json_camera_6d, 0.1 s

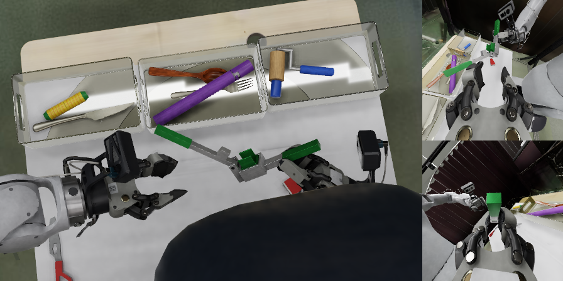R 125 33 861, -86 -47 -20, 12 -57 82, 17. L -57 65 821, 93 -18 33, 30 87 -38, 36. Camera 1117, 0 -16 -99
{"right": {"position": [0.125, 0.033, 0.861], "rotation": [0.497, -0.676, -0.544, 0.122, -0.566, 0.815], "gripper": 0.017}, "left": {"position": [-0.057, 0.065, 0.821], "rotation": [0.217, -0.454, -0.864, 0.301, 0.873, -0.383], "gripper": 0.036}}

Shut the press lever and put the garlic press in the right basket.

{"right": {"position": [0.133, 0.030, 0.866], "rotation": [0.564, -0.712, -0.419, 0.108, -0.440, 0.892], "gripper": 0.000}, "left": {"position": [-0.064, 0.055, 0.831], "rotation": [0.107, -0.553, -0.826, 0.362, 0.796, -0.485], "gripper": 0.036}}
